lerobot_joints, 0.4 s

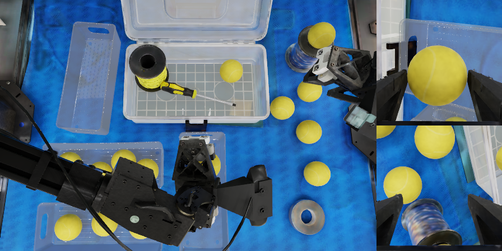R joints -15 -38 59 0 47 -87, 61 -257 127, 11 35 -93, 29 88 37, 61. L joints -22 27 -10 28 71 -34, -100 -24 119, 39 -23 -89, -92 -9 -38, 53. Camera -137 10 678, 20 0 -98, 1 -100 0
{"right_j1.pos": -14.8, "right_j2.pos": -37.5, "right_j3.pos": 59.2, "right_j4.pos": -0.4, "right_j5.pos": 46.5, "right_j6.pos": -87.2, "right_grip.pos": 98, "left_j1.pos": -22.0, "left_j2.pos": 27.5, "left_j3.pos": -10.2, "left_j4.pos": 28.0, "left_j5.pos": 70.8, "left_j6.pos": -33.7, "left_grip.pos": 84}

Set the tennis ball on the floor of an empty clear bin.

{"right_j1.pos": -23.0, "right_j2.pos": -36.2, "right_j3.pos": 64.5, "right_j4.pos": -0.4, "right_j5.pos": 46.6, "right_j6.pos": -88.1, "right_grip.pos": 100, "left_j1.pos": -23.9, "left_j2.pos": 36.9, "left_j3.pos": -19.0, "left_j4.pos": 30.7, "left_j5.pos": 81.0, "left_j6.pos": -33.1, "left_grip.pos": 75}
